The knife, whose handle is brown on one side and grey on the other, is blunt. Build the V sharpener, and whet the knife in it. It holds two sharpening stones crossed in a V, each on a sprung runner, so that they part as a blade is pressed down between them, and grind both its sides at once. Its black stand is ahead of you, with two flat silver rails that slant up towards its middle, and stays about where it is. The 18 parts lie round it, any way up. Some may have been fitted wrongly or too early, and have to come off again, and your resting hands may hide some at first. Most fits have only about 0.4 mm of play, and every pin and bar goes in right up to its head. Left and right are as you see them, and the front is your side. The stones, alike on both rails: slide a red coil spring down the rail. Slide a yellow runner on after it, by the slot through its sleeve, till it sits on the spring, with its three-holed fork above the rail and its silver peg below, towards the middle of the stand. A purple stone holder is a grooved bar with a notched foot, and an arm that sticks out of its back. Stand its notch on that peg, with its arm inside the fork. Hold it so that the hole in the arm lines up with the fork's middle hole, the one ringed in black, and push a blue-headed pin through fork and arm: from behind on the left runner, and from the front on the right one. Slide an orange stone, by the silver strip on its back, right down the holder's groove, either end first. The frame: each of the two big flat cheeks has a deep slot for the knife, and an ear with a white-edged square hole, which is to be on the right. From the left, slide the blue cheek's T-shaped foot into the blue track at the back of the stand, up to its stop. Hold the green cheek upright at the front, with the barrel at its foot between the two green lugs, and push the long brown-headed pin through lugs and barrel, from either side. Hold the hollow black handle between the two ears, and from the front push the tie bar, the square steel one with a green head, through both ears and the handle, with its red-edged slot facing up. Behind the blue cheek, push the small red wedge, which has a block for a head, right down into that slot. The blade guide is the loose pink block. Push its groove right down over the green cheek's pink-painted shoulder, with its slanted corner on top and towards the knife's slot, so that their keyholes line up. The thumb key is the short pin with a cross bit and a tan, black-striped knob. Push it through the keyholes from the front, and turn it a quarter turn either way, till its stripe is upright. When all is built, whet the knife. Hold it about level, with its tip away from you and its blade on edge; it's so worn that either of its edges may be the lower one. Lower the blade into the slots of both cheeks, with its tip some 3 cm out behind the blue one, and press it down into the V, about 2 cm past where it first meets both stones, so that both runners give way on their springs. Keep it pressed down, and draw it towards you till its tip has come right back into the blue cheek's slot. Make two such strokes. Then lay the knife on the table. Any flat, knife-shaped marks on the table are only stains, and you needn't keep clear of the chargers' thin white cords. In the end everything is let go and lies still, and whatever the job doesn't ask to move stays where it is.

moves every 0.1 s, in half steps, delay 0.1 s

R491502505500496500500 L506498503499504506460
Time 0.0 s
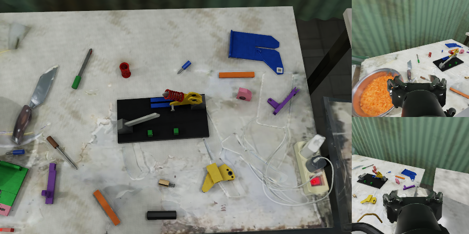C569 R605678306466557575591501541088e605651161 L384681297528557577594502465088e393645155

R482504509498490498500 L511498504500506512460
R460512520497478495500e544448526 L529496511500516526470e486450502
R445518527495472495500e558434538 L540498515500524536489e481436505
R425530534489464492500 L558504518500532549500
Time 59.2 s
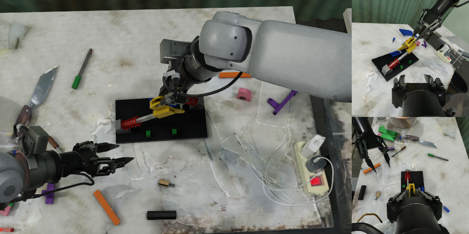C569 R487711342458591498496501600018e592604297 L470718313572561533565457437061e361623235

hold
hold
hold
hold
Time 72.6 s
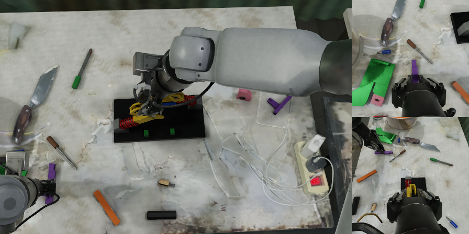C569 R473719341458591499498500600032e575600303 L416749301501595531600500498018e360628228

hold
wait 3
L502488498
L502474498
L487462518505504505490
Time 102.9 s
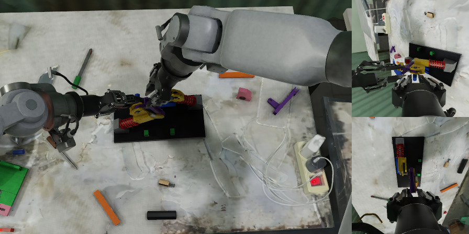C569 R483715343458591498503499400032e575595301 L478718348571563532436576493020e373619267

R515462505 L460474483496498501500
R520452503 L446470481492494501500
R510432502503496505500 L422474479479484503500
R498422502505492509500e528478476 L405484476469476505500
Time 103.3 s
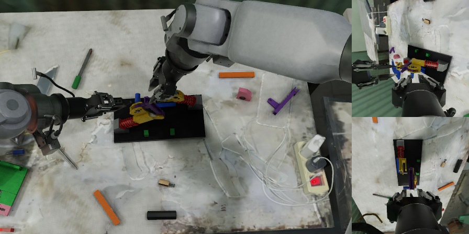C569 R486707343458591498503499400032e578591298 L469715343569566530435575486020e369617259

R486428502505490509500e521486481 L392490478464470506500
R482440501505490507500 L387496475460466507500
R485458504505494505500 L384502478460462509500
R491470507503496505500 L385506482461462512500
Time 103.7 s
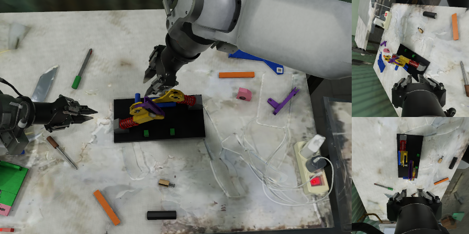C569 R484694343453588497510502401032e581587295 L448715336560577522438562451020e365615247

R497488504 L385514482463460514500
R499494506 L387516485465458514500
R501498504 L390522481467456515500
R501498504 L389526483467454517500e494508485
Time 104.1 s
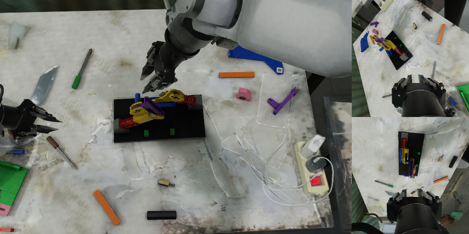C569 R483691343452588497512503401032e581587294 L425719331546588514452538421020e363615241

R501498504 L392532480469452517500
R499498504 L397536483471452517500
R499498504 L406542480475456518500
L412548483477458518500
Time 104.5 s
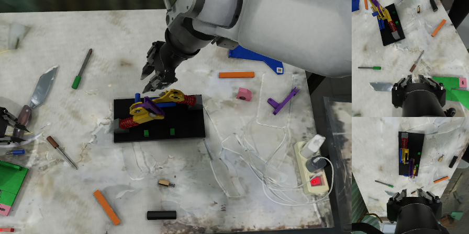C569 R483691343452588497512503401032e581587294 L404726326531595506479513403020e363615240

L434546485481466515500
L447544487485472514500
L469532493492482509500
L481524495495490505500
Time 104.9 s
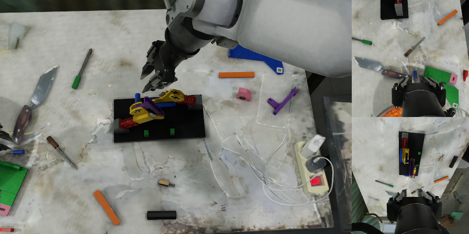C569 R483691343452588497512503401032e581587294 L392734323521598500500500400020e364615245

L490512498497494504500
L494504501
L497498504
hold
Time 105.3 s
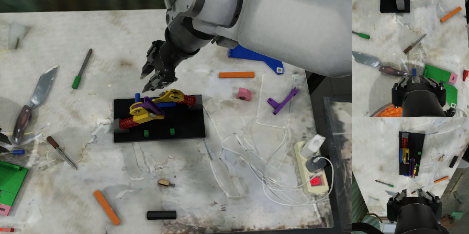C569 R483691343452588497512503401032e581587294 L390737322519598499504498400020e365615246

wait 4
L500510502
L502520500498502500500
L505538497
L507550497494502501500
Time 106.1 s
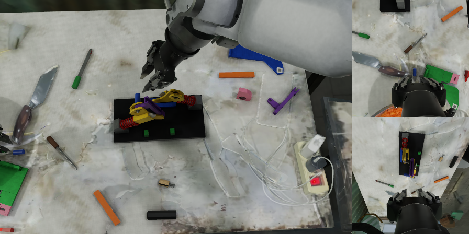C569 R483691343452588497512503401032e581587294 L391739323519598499504498400020e365615249

L507548495
L505538497
L502526498
L503518496
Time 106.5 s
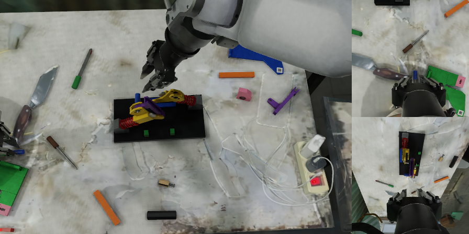C569 R483691343452588497512503401032e581587294 L392747323518598496503495400020e367616255

L502508500
hold
L502502500500500500479
L502502498500500500479
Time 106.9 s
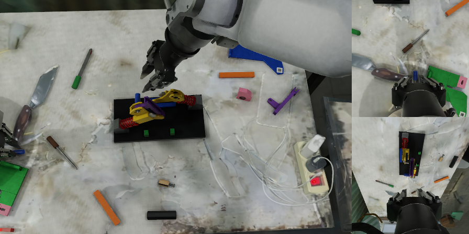C569 R483691343452588497512503401032e581587294 L392749323518598496503495400016e368617255

L502500498500500500488
L502500498500500500488
L502500498500500500488
hold
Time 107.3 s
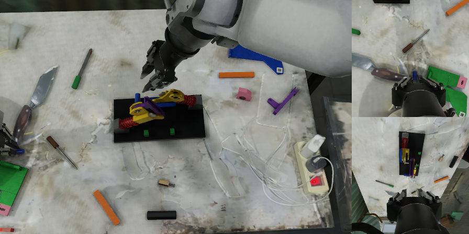C569 R483691343452588497511503401032e581587294 L392749323518598496503495400012e368617255

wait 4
L500488500
L500476500
L512456500502502498490
L525444498502504498490
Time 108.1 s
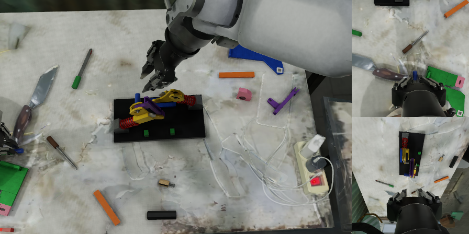C569 R483691343452588497511503401032e581587294 L392746322518598496503496400012e367616254

L566442493502510500490
L600446487502514500490
L629460479502518498490
L635472480502518498490
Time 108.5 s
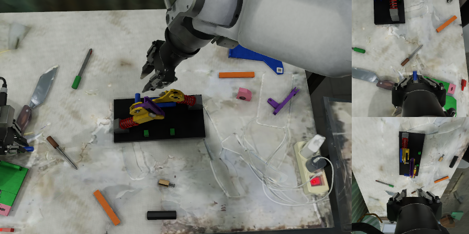C569 R483691343452588497511503401032e581587294 L406735320517598496497497400012e367613252

L642490478500520498490
L640504477502518498490
L626520475500518500490e533506569
L612530474500516500490
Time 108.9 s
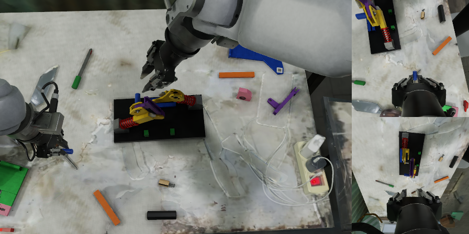C569 R483691343452588497511503401032e581587294 L433734317517598497486499401012e372610261

L586536482500512498490
L564540481498510500490
L536532490
L523524494
